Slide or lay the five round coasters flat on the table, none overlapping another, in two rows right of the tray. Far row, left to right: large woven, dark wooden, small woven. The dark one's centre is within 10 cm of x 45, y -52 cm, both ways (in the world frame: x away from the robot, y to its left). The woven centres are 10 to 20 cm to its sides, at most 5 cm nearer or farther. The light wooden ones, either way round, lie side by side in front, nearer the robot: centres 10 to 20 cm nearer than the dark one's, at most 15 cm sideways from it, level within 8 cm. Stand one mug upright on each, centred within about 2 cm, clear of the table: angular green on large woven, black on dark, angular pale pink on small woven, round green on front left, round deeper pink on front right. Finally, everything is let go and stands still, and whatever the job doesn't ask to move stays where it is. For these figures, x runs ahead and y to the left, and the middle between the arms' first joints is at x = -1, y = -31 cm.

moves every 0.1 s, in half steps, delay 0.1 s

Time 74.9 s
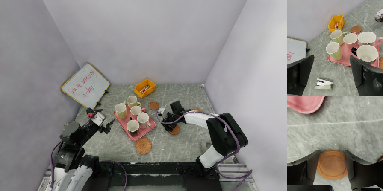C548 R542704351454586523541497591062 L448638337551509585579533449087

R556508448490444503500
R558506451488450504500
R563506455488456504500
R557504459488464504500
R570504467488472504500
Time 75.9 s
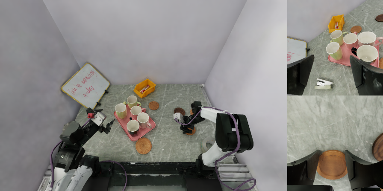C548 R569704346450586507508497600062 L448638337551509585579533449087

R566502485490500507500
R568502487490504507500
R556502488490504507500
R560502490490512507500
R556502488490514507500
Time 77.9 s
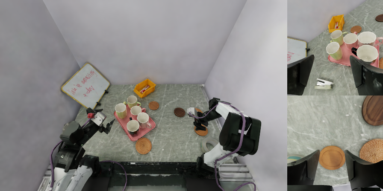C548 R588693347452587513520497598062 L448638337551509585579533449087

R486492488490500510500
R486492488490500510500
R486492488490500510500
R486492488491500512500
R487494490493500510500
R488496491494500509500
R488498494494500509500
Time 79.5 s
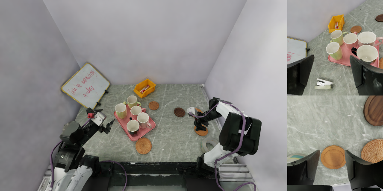C548 R587692346451587510520500598062 L448638337551509585579533449087

R492500499498500507500
R496498501
R496498501
hold
hold
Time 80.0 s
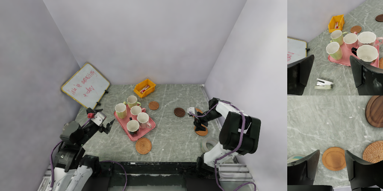C548 R586692346449586509520502598062 L448638337551509585579533449087

R477498520501504502500
R458498537501510502500
R438498554501514502500
R432498569504520502500
R432498576504526502500
R451498567506524501500
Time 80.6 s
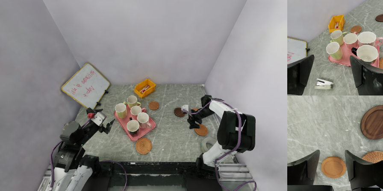C548 R576692351449586508522504597062 L448638337551509585579533449087

R450496570506526501500
R449496571506526501500
R439496579507526500500
R450496570506522498500
R454498572508524497500
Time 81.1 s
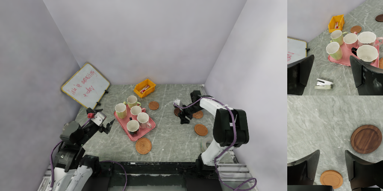C548 R562692361449585512532506594062 L448638337551509585579533449087

R455498577506526495500
R447498583508528494500
R454498572508524494500
R455496574509524496500
R455494577509526496500
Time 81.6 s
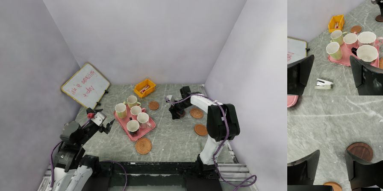C548 R552692369451586515541507591062 L448638337551509585579533449087

R445494587511526494500
R454496575511522494500
R453496573511524494500
R453494578509526496500
R443492588512528496500
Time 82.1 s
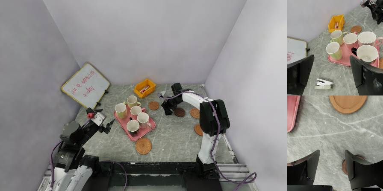C548 R541692378454586519549507587062 L448638337551509585579533449087

R452492576512522496500
R451494572510524497505
R451494575510524497505
R444492585510528497500
R453496568509524496500
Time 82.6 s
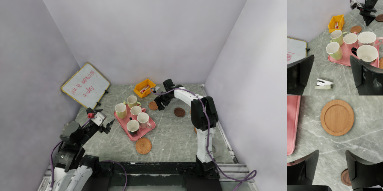C548 R530692390456586525558505582066 L448638337551509585579533449087

R454498562506524495500
R454496562505524494500
R447492575506526495500
R457496563506522495500
R460510550504522495500
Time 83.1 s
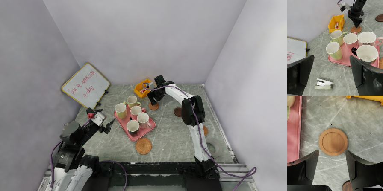C548 R517692402459586531565504576066 L448638337551509585579533449087

R468520544502522493500
R469520551504522495500
R472522546506520495500
R487514532504516495500
R500514523506512495500
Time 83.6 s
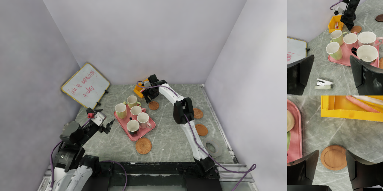C548 R508696408462587533571504570066 L448638337551509585579533449087

R506512521508510497500
R507514520509508496500
R507518520509508496500
R505518524510508497500
R505520524512506499500
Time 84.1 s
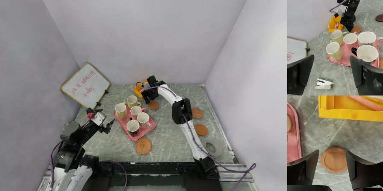C548 R508699408464588532573505569066 L448638337551509585579533449087

R504522522512506499500
R504518522512506499500
R502504526514506499500
R504500522512506499500
R504494525513506498500
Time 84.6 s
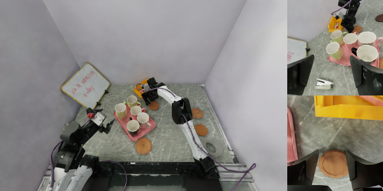C548 R508703407465588531573505568066 L448638337551509585579533449087

R504492525513506498500
R504492525513506498500
R502492523512504499500
R502492523512504499500
R501492522512504499500
R501492522510504500500
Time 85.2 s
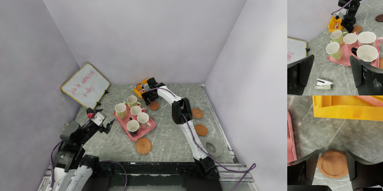C548 R509703408465588532573504568066 L448638337551509585579533449087

R500492520510504500500
R502492519510504500500
R502492519510504500500
R502492519510504500500
R500494517510504500500
R500492517510504500500
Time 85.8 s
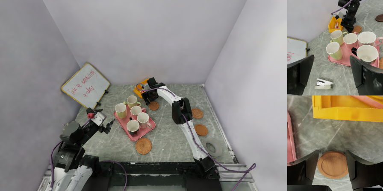C548 R509703409465588533573504568066 L448638337551509585579533449087

R501492514507502500500
R501490512507502500500
R501488512507502500500
R501490512507502500500
R501488512507502500500
R500490510506502501500
R500490510506502501500
R500490510506502501500
R500490510506502501500
R500488510506502501500
R508504497506500501500
R517520482
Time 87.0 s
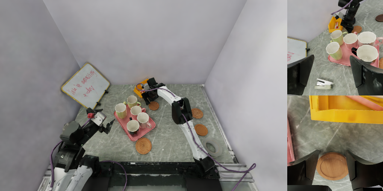C548 R509704410466587535574502567066 L448638337551509585579533449087

R539518458
R557516439
R553516447
R558516444495500496500
R566516448
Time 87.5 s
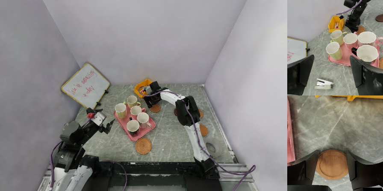C548 R513704402464585538573500568066 L448638337551509585579533449087

R563516450495502496500
R572516443494500495500
R572516443495498496500
R563516447495498496500
R570516440494498495500
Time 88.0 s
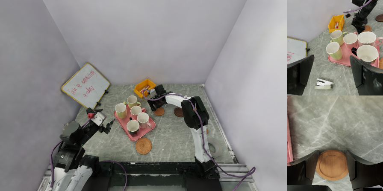C548 R521704393464584539574501567066 L448638337551509585579533449087

R570516440494498495500
R561516444494496495500
R569516438492496496500
R569514438495496496500
R561514441494496495500
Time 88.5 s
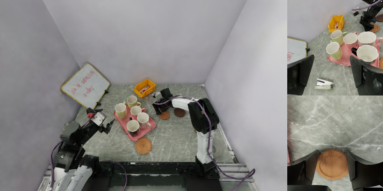C548 R530704385464584540575500567066 L448638337551509585579533449087

R566514435494496495500
R566514435494496495500
R558514441495496496500
R563512435492496496500
R563512435495494496500
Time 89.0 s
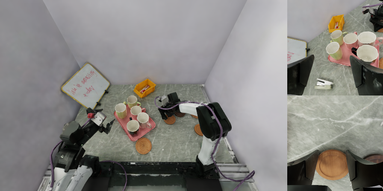C548 R540704375465585540575500566066 L448638337551509585579533449087

R554512442495494496500
R561512434495494496500
R561510434493494498500
R551510441493494498500
R556510435493494498500
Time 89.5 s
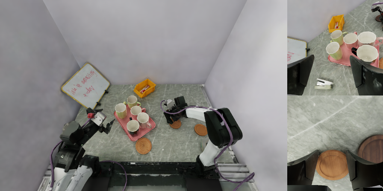C548 R550704365465585540576500566067 L448638337551509585579533449087

R557508432495492496500
R546508438496492498500
R549508438494492499500
R544508442494492499500
R534508452496492501500
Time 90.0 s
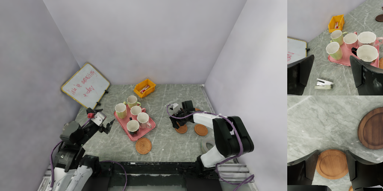C548 R559704357466585540576500565067 L448638337551509585579533449087

R521508462494492499500
R501482482496490501500
R491458492494492502500
R489432498494494502500
R486412511498494501500
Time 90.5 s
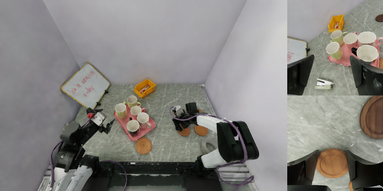C548 R563702352466586538575501566067 L448638337551509585579533449087

R487430510
R489462496497494502500
R495490486491496502500
R496496488493496500500
R496494495
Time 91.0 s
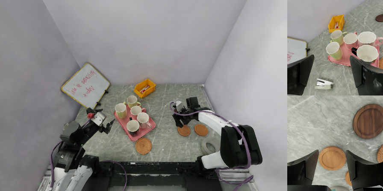C548 R561693354466586538575500567067 L448638337551509585579533449087

R494492499
R496490501
R494490502
R494490502
R495490504
R495490504
R495490504
R495490504
R494482505516498505500 L482502499493488498500
R494476505532498509500 L464506499487478492500
R478474497536492511500 L446510498480466490500
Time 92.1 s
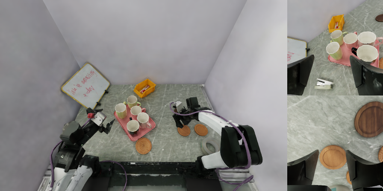C548 R561693353466586539574500567067 L448639337551510586580533449087

R462482486531486512500 L435506497475458486500
R439492479520476510500 L437502493476460485500
R420504467512470509500 L444504492478464487500
R412510456507468510500 L448512494476466488500
R438510467505478506500 L468514494480476490500
